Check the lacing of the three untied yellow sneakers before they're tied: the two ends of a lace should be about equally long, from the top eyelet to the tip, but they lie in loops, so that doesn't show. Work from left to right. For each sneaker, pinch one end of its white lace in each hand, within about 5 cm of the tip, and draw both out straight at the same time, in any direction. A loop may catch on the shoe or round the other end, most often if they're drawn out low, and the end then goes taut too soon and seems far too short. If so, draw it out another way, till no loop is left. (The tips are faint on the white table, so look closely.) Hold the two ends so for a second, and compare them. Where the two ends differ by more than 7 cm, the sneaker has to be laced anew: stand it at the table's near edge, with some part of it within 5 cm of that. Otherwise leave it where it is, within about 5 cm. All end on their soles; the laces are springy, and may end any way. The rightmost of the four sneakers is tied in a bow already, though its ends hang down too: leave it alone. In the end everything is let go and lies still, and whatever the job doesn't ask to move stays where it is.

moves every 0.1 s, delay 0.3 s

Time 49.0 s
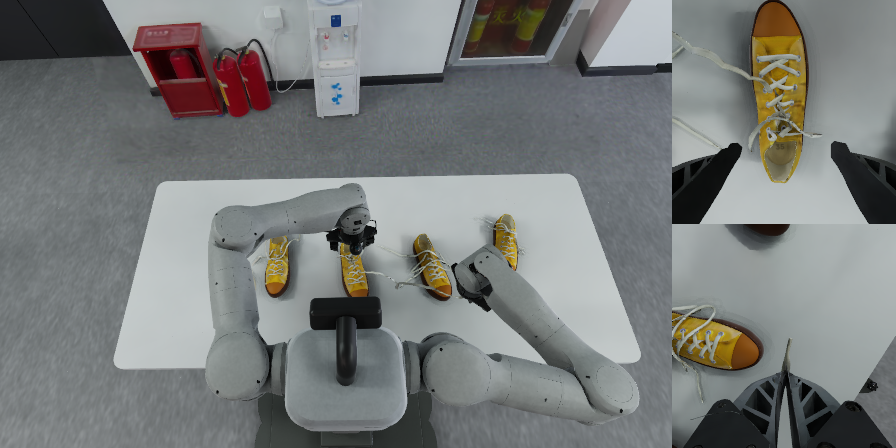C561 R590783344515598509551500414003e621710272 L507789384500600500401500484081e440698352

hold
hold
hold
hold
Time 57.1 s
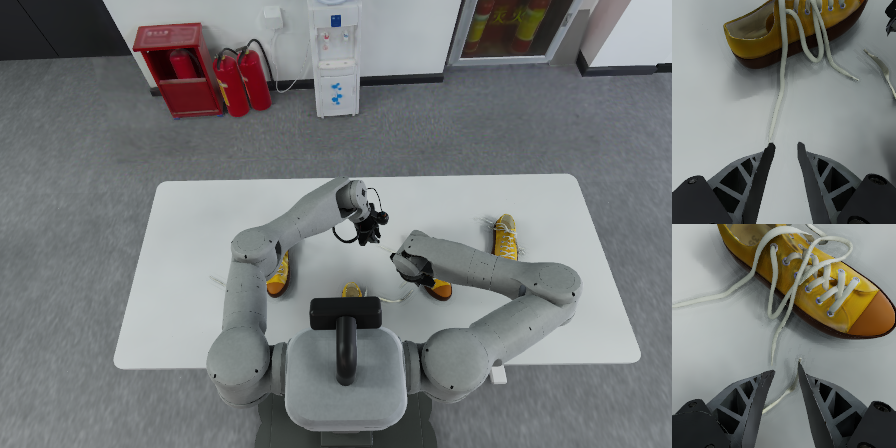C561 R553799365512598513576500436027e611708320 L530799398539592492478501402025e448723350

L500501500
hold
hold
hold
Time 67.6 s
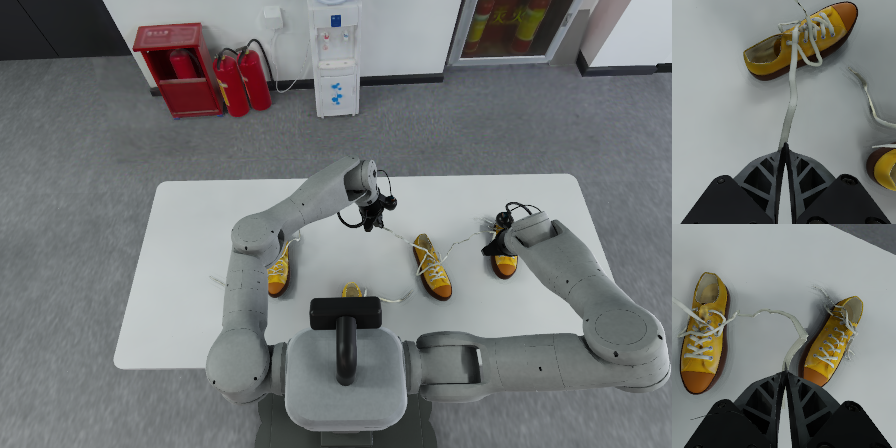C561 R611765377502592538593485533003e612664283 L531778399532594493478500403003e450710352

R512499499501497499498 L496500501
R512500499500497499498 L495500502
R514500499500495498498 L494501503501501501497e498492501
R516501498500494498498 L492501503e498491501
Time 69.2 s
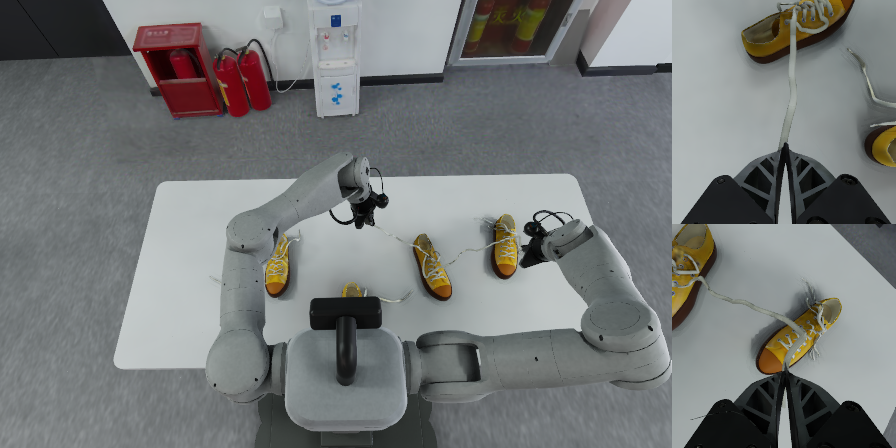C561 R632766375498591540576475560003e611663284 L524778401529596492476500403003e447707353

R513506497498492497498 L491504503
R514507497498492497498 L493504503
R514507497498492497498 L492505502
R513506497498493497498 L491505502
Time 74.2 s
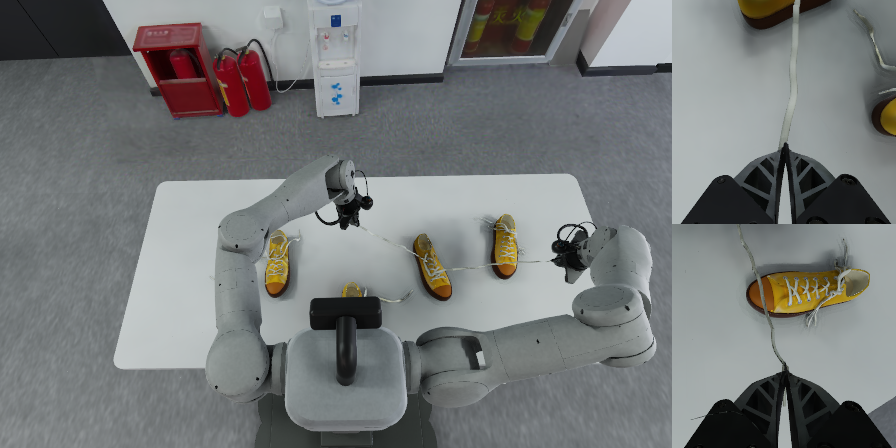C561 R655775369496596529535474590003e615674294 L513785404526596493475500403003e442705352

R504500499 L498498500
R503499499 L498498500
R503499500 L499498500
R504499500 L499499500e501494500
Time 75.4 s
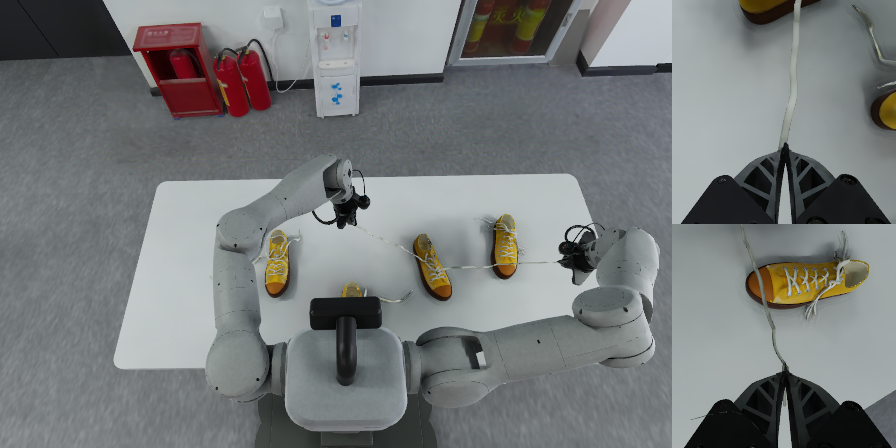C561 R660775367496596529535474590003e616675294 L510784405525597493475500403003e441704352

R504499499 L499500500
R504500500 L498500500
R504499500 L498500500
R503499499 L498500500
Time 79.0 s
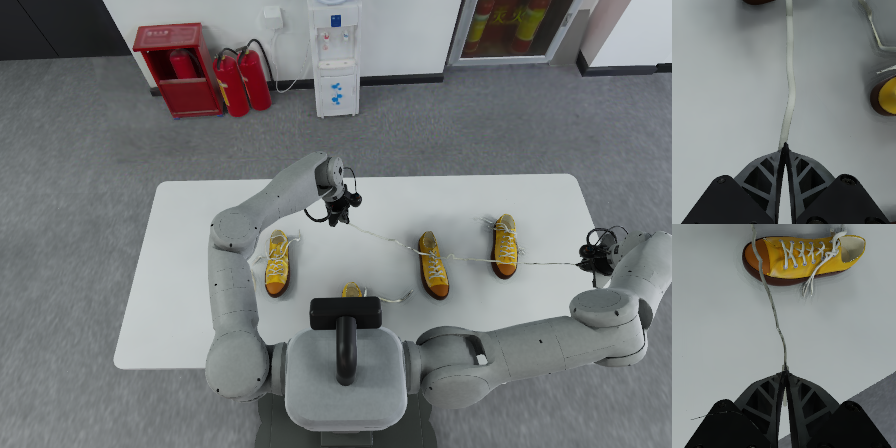C561 R671773364496596529535474590003e618682296 L504784406525596493475500403003e438702352

hold
hold
hold
hold
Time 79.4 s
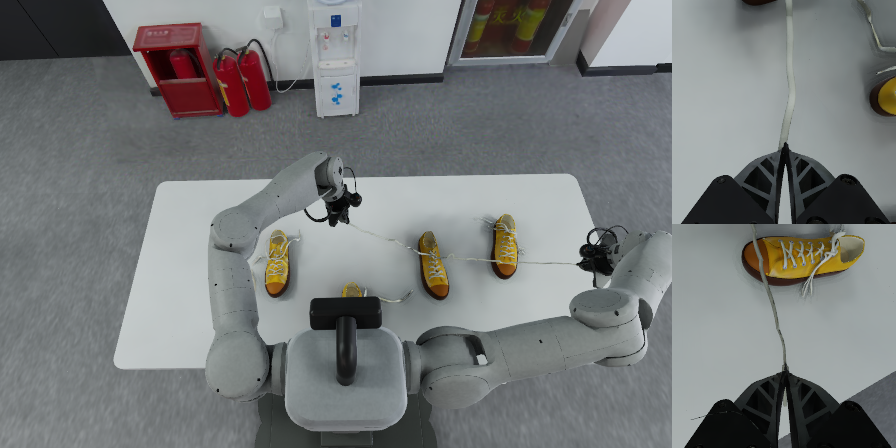C561 R671773364496596529535474590003e618682296 L505784406526596493475500403003e438702352

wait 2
L498499501
L496499501
L494499501
L494499501
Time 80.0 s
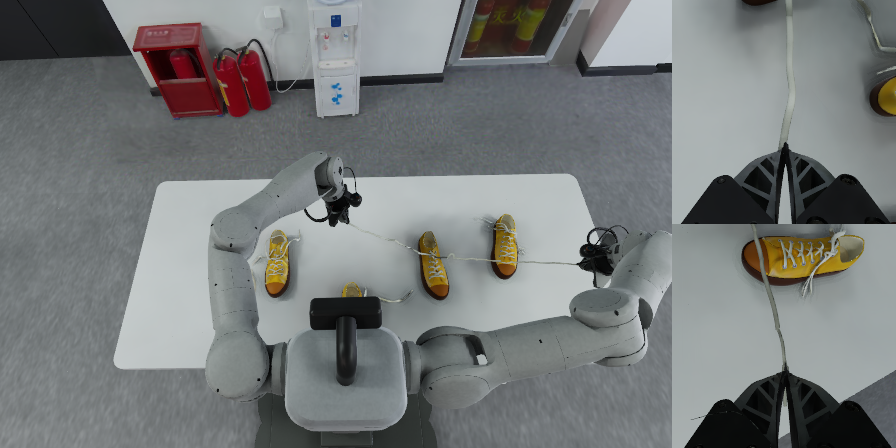C561 R671773364496596529535474590003e618682296 L505784406526596493475500403003e438702352

L497499500
hold
hold
hold
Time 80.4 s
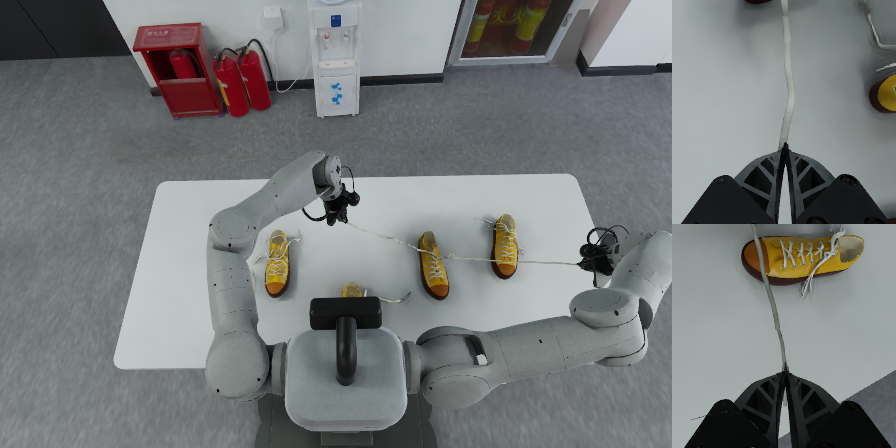C561 R671773364496596529535474590003e618682296 L503783407526596493475500403003e438701351

hold
hold
hold
hold
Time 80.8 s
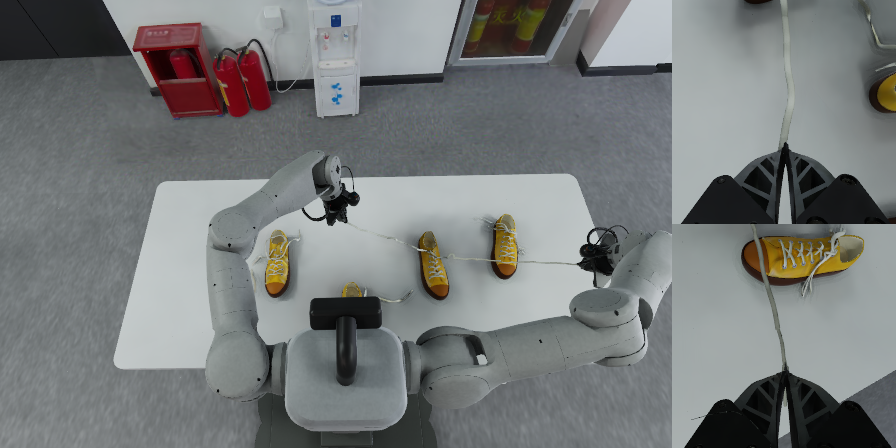C561 R671773364496596529535474590003e618682296 L503783407526596493475500403003e438701351

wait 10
R493504497 L503503499
R487508493 L507506499
R477513489 L512510497
R472515487 L515512496
R467519485498502502499 L517513496
R464521485497504502499 L517514496
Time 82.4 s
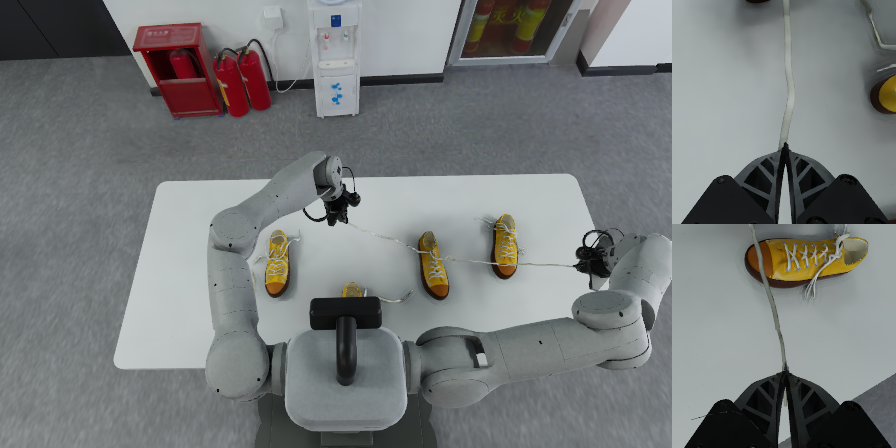C561 R668775363496595530535473590003e617679294 L504784406525596493475500403003e438702352

R460524487496506503498 L518516496
R458525488495509503499 L518518496
R457527489495511503499 L518521496
R456527490494511504499 L517523496500500498498
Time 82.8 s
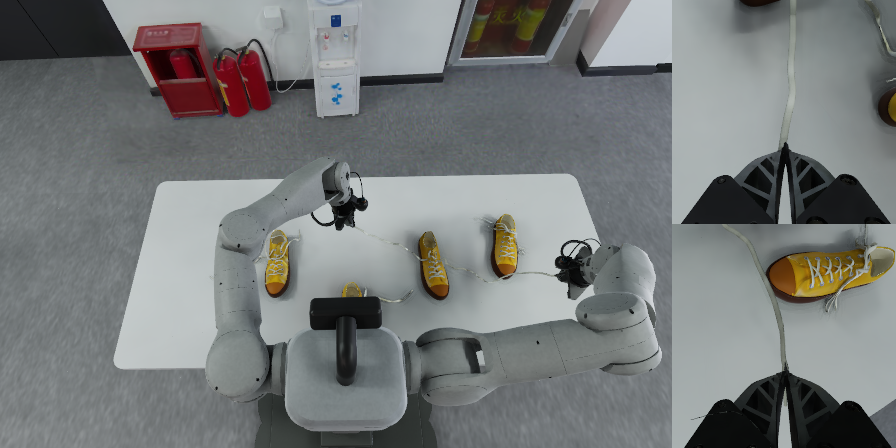C561 R656782358497596528540476588003e615672291 L510789405525597494475500403003e443705352

R456527491494510504499e498500510 L517524496
R456528492495510504499e499503512 L517523495499501498498
R462530491496507503499 L518523495
R466531494497504503499 L517524496499500498498
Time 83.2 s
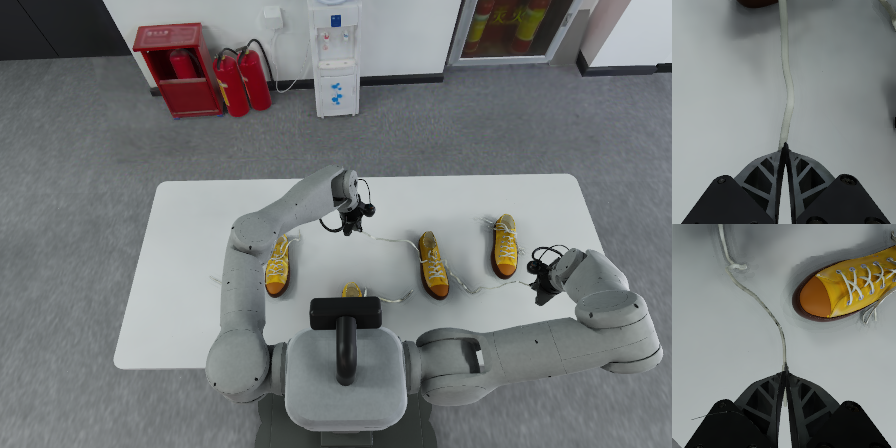C561 R640792355498598521556484581003e614671292 L516797405526596494476501403003e448710352

R471530495498502502499 L517522496
R475527498 L516520496
R481521498 L513516496
R485515498 L510512496e510514496
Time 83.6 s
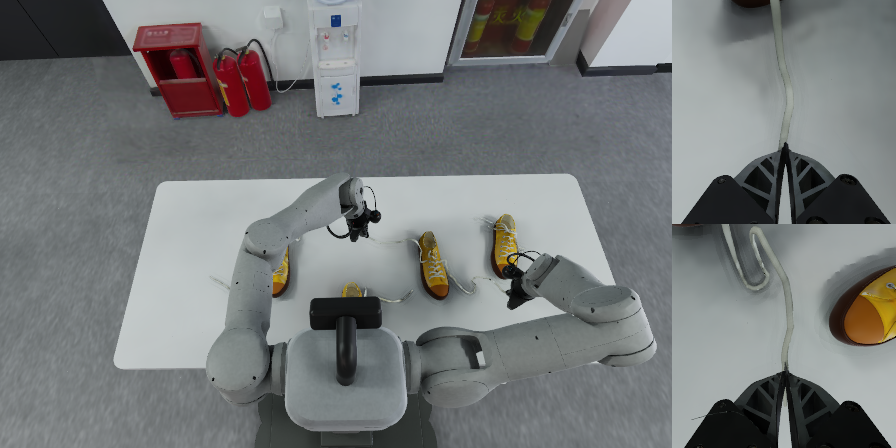C561 R627803353497599517564489576003e616675295 L522805404528596494475501403003e454716351

R491508499500499501533e500504504 L506507498499500499532e505510497
R495504499500499501533e499500504 L506503496498500498532
R498501499500500500522 L503501498500500499522
R498501500500500500505 L503501497
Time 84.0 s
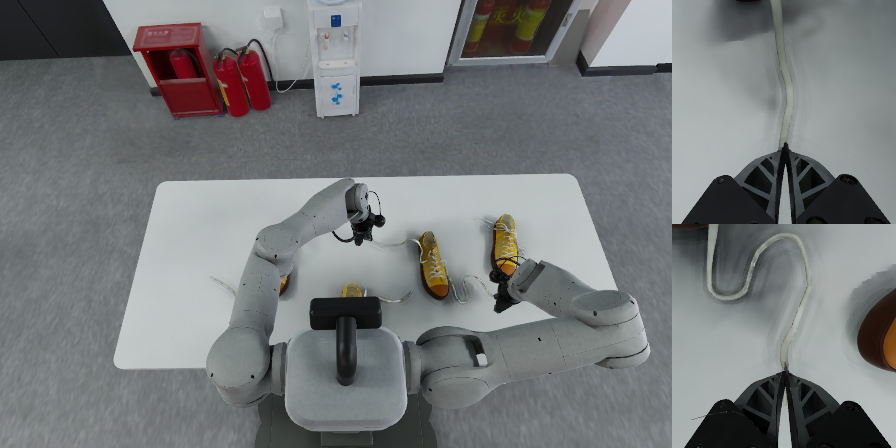C561 R621811353497599517564489576007e618681295 L525811404528596494475501403007e459720350

R498501499 L502501498
R497501499 L502500499
R498501499 L503500499
R498501499 L502500499
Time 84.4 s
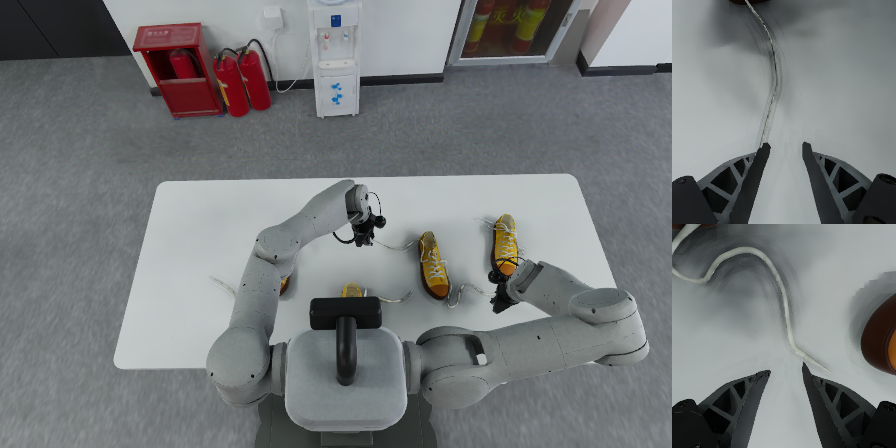C561 R621811353497598517564489576034e618681296 L525811403529595493476501403033e459721350

hold
hold
hold
hold
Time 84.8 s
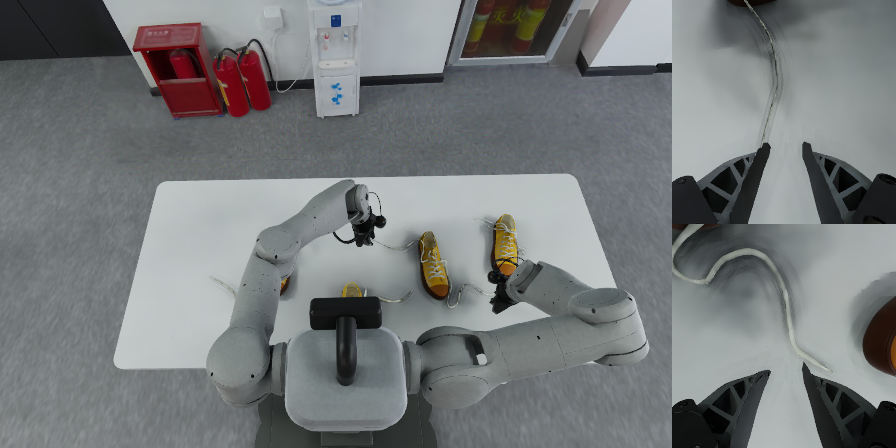C561 R620811353496599517564489576034e617679296 L526811403529595493475501403033e459720350

hold
R500486501500500500505 L497490500
R500471501500500500505 L494479499
R500454505501501500511 L489464502
R498445506500502500509 L486457502
R481454517500512501517e481467499 L480456502
R464468527500522502513e489484503 L475458500
R449487532500526504516 L469464498500500500510
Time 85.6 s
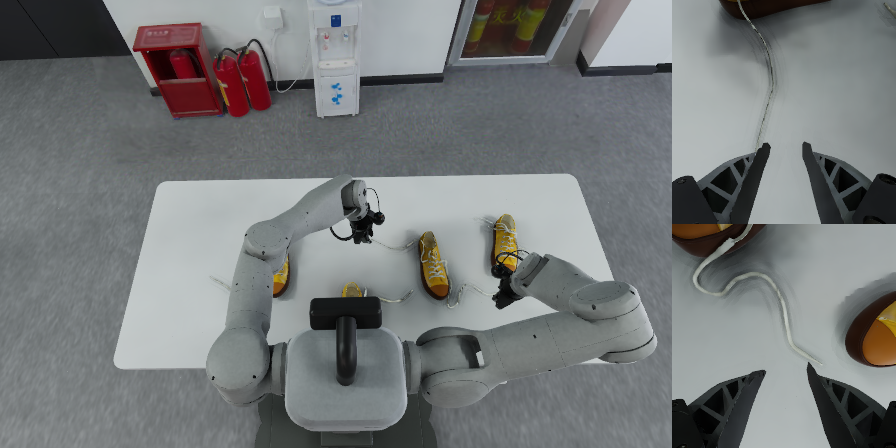C561 R619798353495599516565491575044e613671296 L523802402529595492475500403033e452716351

R444498535500528504511 L465468497500500500510e462488493
R440504534500528505515 L461473496501499500514e460491490
R441503535500528505510 L461475495501499499509
R447503531500521504510e485505543 L462478495500500500510
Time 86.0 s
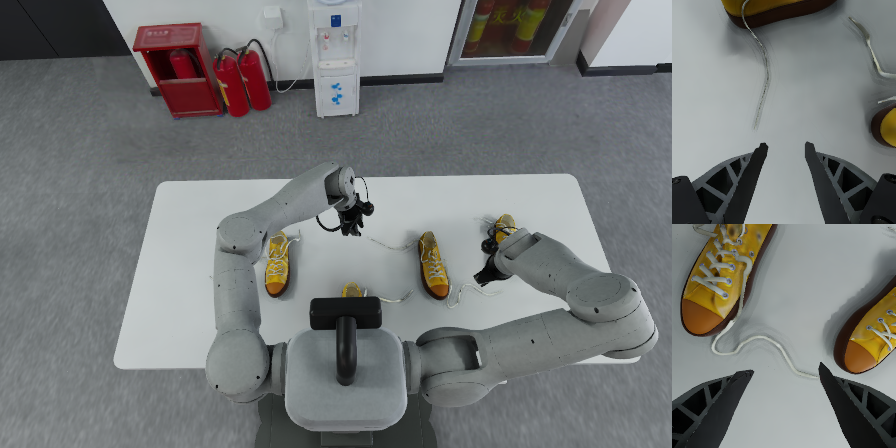C561 R605788364499599517587493548065e610666297 L513787401529595492475500403040e439707351

R455504528500515503506e474493546 L466479496501500500507
R469503519499507500500 L474484497501500501507
R479502514 L480487498
R489500508 L490493500
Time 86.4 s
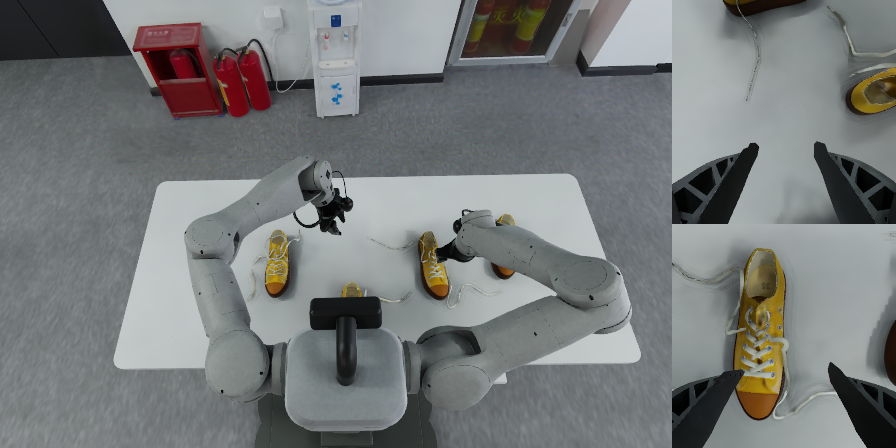C561 R583789378498598518599500512080e611674309 L498778398530595492475500403054e425703348

R498500503 L495498501
R501500501
hold
R501500502
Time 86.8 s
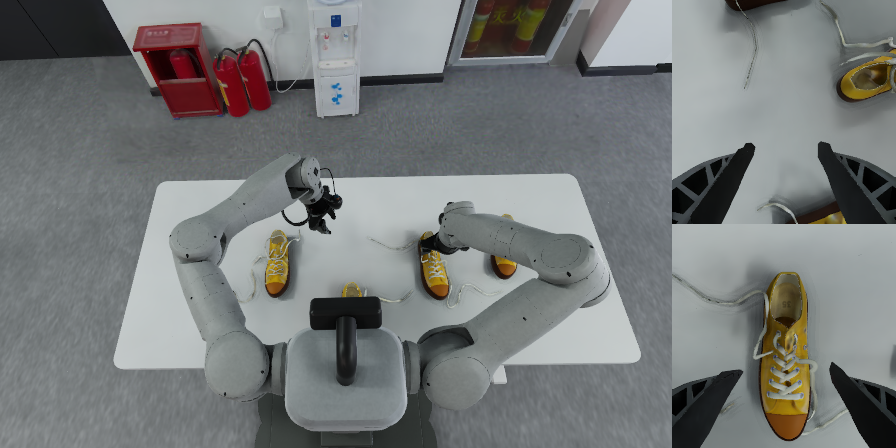C561 R575789383499599517600500509082e605672319 L492774398530595493475500403059e419701345

R501500502
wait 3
R501511502
R501524504
R501536504
R500542506500499500500
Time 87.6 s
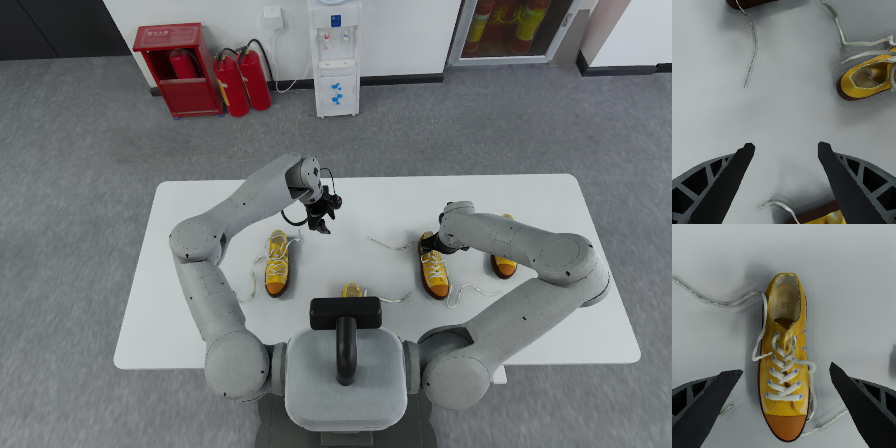C561 R576790384499598517600499509082e604673320 L492774398529595493475500403059e419700345

R500537504
R500529502e498521512
R500523503e499519508
R500521502
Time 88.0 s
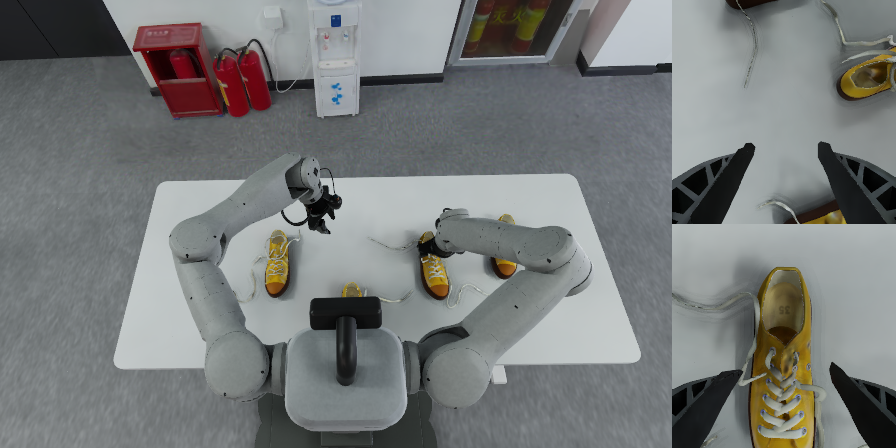C561 R576804387499598518600499509082e602680327 L492774398529595493475500403059e419700345

R500516501
R500512501
R500506501
R500502500
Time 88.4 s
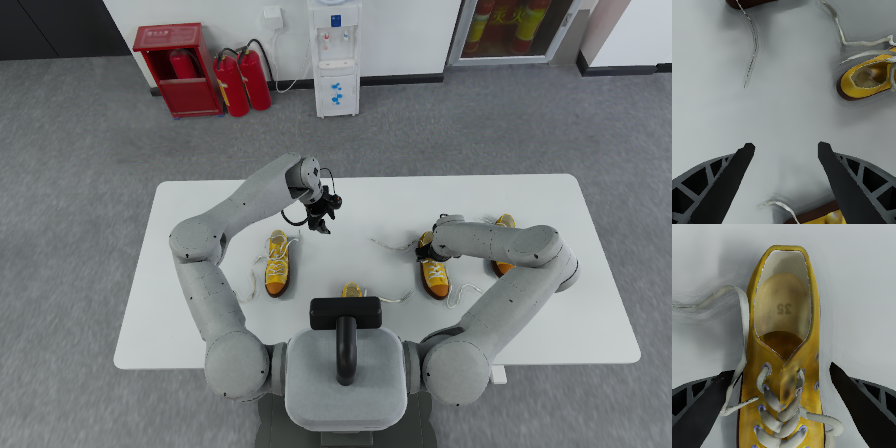C561 R576813388499598518600499509082e601686331 L492774398529595493475500403059e419700345

hold
hold
hold
hold
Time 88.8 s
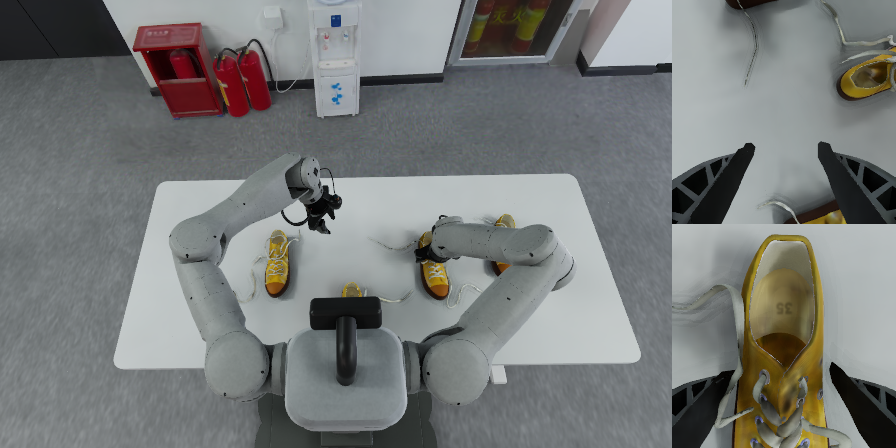C561 R576815388499598518600499509082e600688332 L492774398529595493475500403059e419700345

hold
R500500500500500500469
R500500500500500500469
R501501500500500500481
R501501500499500500481
